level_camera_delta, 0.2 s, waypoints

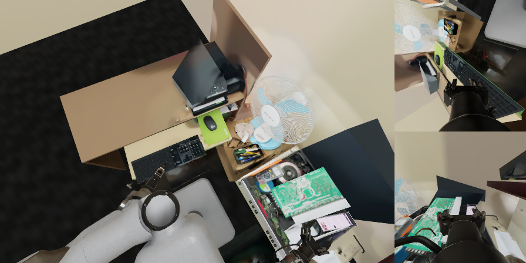R 569 881 -197, 80 24 55, 57 -2 -82, 88. L -183 980 89, 28 67 69, -49 72 -50, 50. Camera 1022, 0 96 28, 100 0 0

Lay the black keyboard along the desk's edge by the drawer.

L498512455512487485499
